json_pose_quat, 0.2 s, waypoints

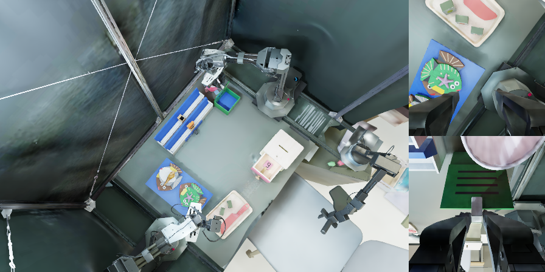R 245 -297 172, -48 0 -88, 0 -100 0, 14. L -44 296 232, -1 0 -100, -51 86 0, 52. Camera -40 195 1511, 14 -17 -97, -78 -62 -1
{"right": {"position": [0.245, -0.297, 0.172], "rotation": [0.002, -0.969, -0.001, 0.249], "gripper": 0.014}, "left": {"position": [-0.044, 0.296, 0.232], "rotation": [0.003, 0.264, -0.964, 0.000], "gripper": 0.052}}

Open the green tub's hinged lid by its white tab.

{"right": {"position": [0.243, -0.291, 0.156], "rotation": [-0.003, -0.965, 0.001, 0.262], "gripper": 0.036}, "left": {"rotation": [0.003, 0.264, -0.964, 0.001]}}
